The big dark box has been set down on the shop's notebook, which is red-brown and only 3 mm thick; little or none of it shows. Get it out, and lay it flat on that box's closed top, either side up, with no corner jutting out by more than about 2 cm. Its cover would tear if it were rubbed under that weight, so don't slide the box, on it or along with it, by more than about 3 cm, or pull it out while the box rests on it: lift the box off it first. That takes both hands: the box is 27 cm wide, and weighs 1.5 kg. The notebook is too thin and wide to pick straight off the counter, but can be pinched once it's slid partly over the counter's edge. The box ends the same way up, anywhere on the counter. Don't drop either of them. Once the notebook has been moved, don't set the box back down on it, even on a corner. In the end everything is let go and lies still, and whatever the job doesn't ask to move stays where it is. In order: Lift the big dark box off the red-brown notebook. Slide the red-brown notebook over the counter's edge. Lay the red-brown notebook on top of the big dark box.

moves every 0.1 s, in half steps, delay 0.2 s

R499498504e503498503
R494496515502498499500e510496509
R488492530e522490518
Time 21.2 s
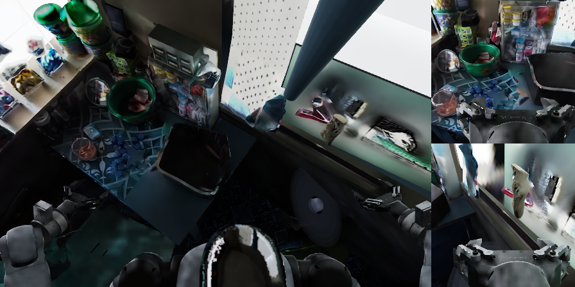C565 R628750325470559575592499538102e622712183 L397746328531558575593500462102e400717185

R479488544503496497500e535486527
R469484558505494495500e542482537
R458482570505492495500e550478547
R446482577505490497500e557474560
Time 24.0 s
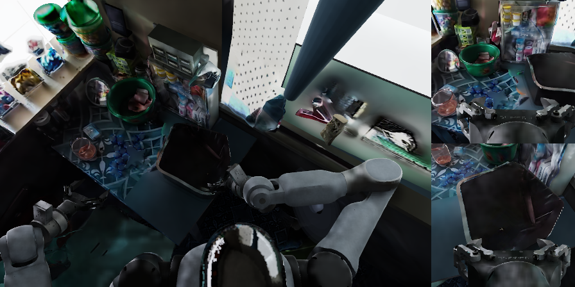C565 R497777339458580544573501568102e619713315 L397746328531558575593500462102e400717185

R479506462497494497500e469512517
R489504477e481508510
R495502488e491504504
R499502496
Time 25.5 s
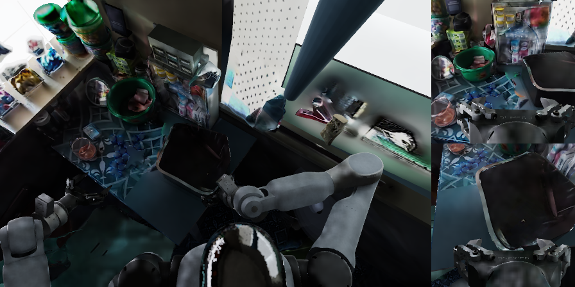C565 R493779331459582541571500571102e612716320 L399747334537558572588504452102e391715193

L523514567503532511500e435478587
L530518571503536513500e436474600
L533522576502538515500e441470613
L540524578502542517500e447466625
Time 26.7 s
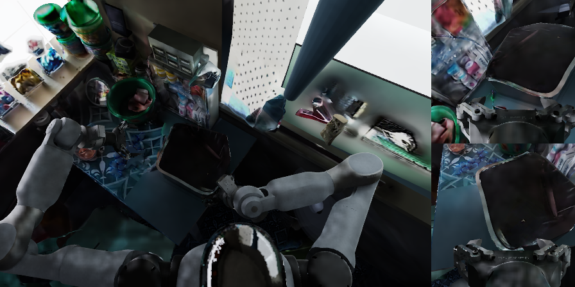C565 R493779331459582541571500571102e612716320 L432764376558578523502527404102e372693271

L552534550501550531500e570460633
L550528549501548531500e579462623
L544524546501546531500e586466610
L541520543503544532500e590470596
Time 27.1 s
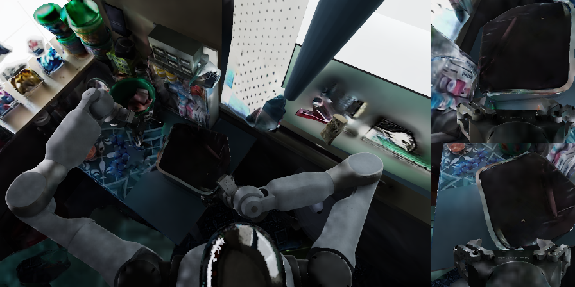C565 R493779331459582541571500571102e612716320 L445771385544590504460524411102e385684298

L537516542503542530500e591472582
L534508537502538527500e590476570
L530502536502534525500e585480558
L529498534503530521500e575484545
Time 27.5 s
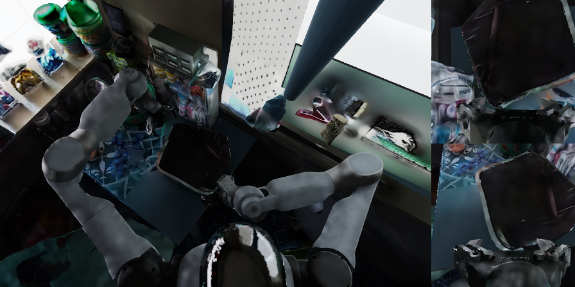C565 R493779331459582541571500571102e612716320 L454775392524597493430512430102e403679317

L523496530503526519500e566488535
L517498523504520516500e551490525
L515498516503514511500e537492515
L506496510501508506500e522496510
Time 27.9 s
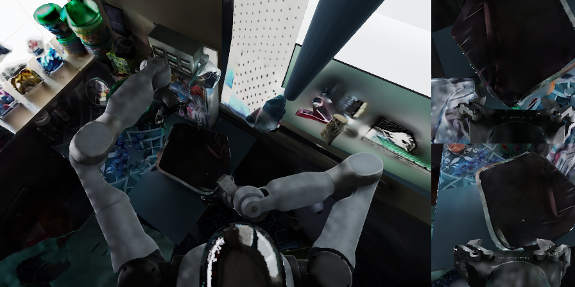C565 R493779331459582541571500571102e612716320 L460775397509599492416503445102e417676325

L501496506e511500505
L497500503
hold
hold
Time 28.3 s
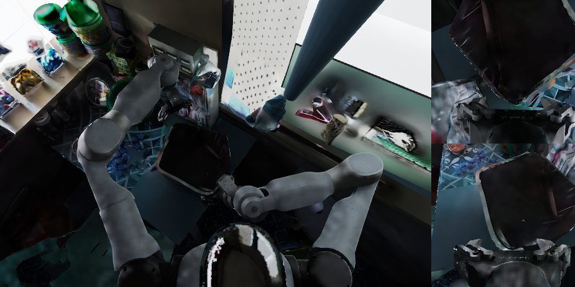C565 R493779331459582541571500571102e611716320 L460774399506600493414501448102e421675327

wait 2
R502504500500504498500 L500508502
R502508500499510498500 L500514502
R500514498498518500500e467474527 L497522503
R502518500498522500500e457464533 L496526507
R505516503499520496500 L496526507e515500506
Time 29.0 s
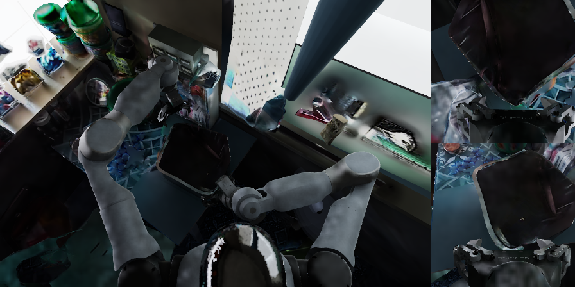C565 R493780331463583543577501564102e608716322 L460777399506600492414501448102e422676327

R503520505499518496500 L497526505e515498506
R498524501499516498500e459480523 L497524505
R500526500498516500500e459466525 L497526505
R502520507500516498500 L497528503
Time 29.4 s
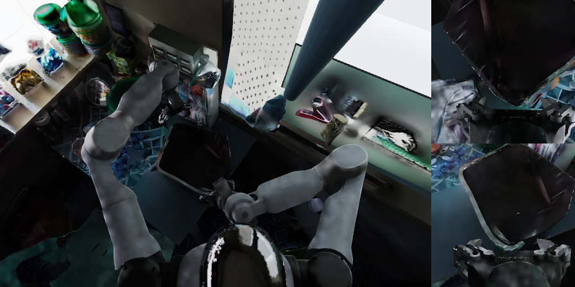C565 R494785330471584546585501553102e600713327 L460783400506600492414501448102e424678328

R501524506500512498500 L497528503
R497528505498508500500e469474515 L500528500
R498530508498508500500e467460517 L500528500
R500526516503508497500 L500528500
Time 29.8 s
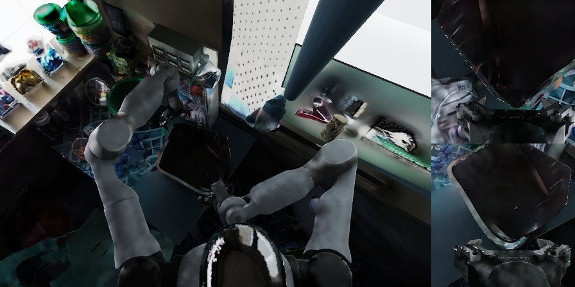C565 R494790330475585547589501545102e594710330 L460789400506600492414501448102e424681329

R500530510500508498500 L500530500
R499520506e473470510 L500520500
R498516510500504500500e468452513 L501518496
R495512519 L503518495
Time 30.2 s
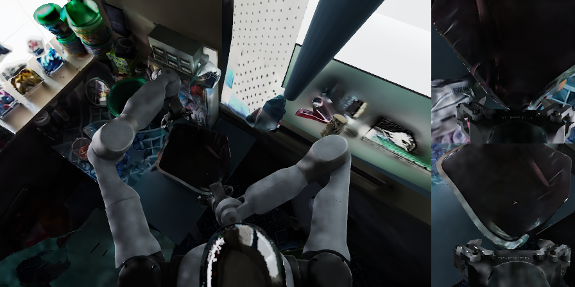C565 R494796331478585547592501540102e588706332 L460794400506600492414501448102e425683330

R496516516 L503522488
R497516514500502500500e473468508 L502520490
R495514511e467460508 L500516492
R498508518504502499500 L501514494
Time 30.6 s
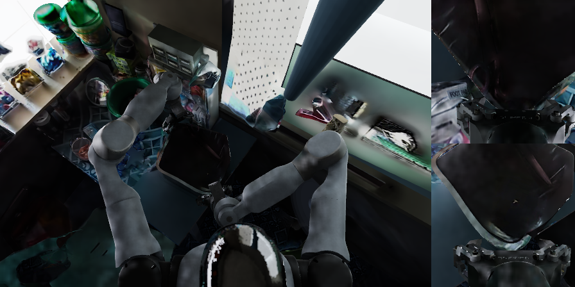C565 R493799332479586547592501539102e584701333 L461798399506600492414501448102e425684330

R496506516 L502512492
R495504513 L502510490
R495502513e487482501 L502508490
R493502511e487480503 L502506492e486508497
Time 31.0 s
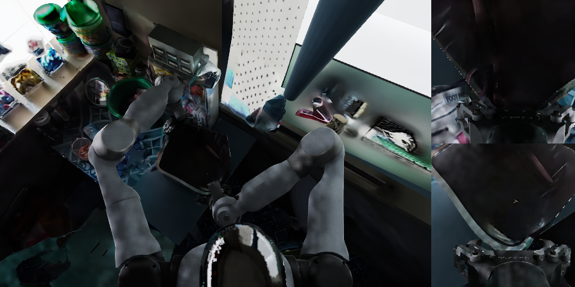C565 R493800335480585549593500538102e580697334 L462800397506600492414501448102e424685330

R496498516 L504504493e486508497
R497500514 L506504491
R497500512 L504502493
R495498511 L503502495
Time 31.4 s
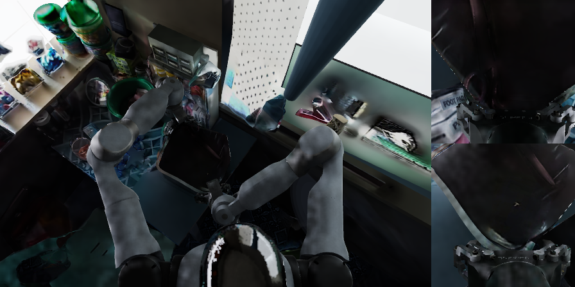C565 R492801337480585549593500538102e579695334 L462801395506600492414501448102e423686330

R495498511 L508500494
R493496513 L508500492
R493494513 L511502490
R493494513 L514502487
